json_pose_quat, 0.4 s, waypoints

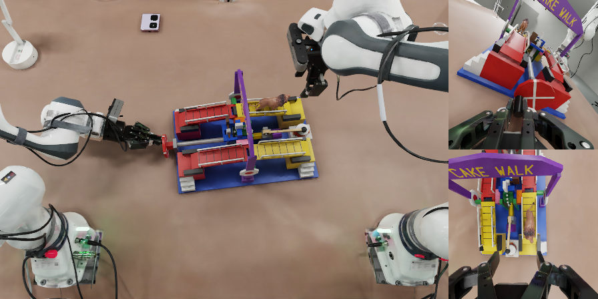R 393 -198 265, -7 18 -98, 99 14 -4, 66. L 309 257 43, -11 -94 -34, -84 -10 53, 17. Camera -94 15 1027, 35 1 -94, 1 -100 -1
{"right": {"position": [0.393, -0.198, 0.265], "rotation": [0.084, -0.653, -0.751, -0.047], "gripper": 0.066}, "left": {"position": [0.309, 0.257, 0.043], "rotation": [0.523, 0.700, -0.423, 0.241], "gripper": 0.017}}

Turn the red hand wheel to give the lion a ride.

{"left": {"position": [0.310, 0.257, 0.068], "rotation": [0.517, 0.702, -0.423, 0.248], "gripper": 0.000}}
